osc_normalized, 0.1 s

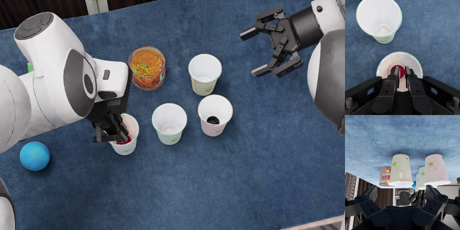R 558 -282 110, 1 87 -50, -100 1 0, 84. L 452 17 74, -22 -29 -93, -95 30 13, 10. Camera 22 -1 1038, 42 -9 -90, -21 -98 0

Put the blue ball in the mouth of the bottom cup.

[0.000, 0.000, 0.000, 0.000, 0.000, 0.000, -1.00, 0.000, 0.000, 0.000, 0.000, 0.000, 0.000, 0.54]
